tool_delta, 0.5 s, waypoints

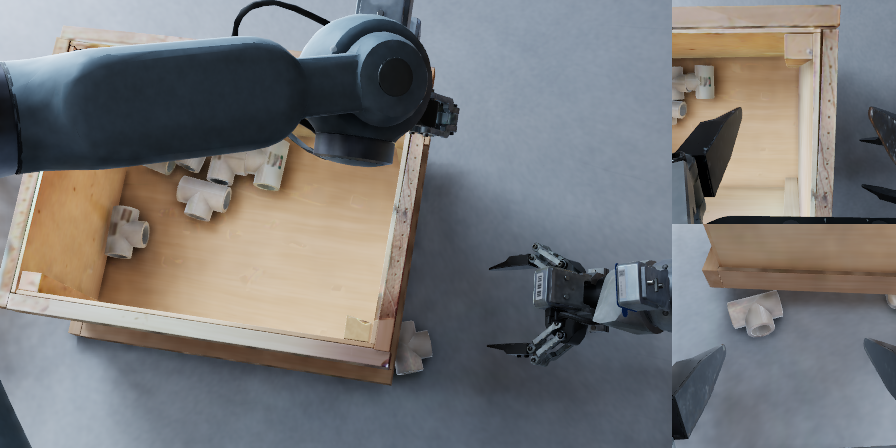R 181 1214 175, -72 69 5, 6 0 100, 89. L 58 998 333, 13 96 23, 98 -9 -16, 80. Camera 1330, 0 98 22, 100 0 0

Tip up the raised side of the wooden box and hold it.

R500500503500500500499 L500505503500500500497
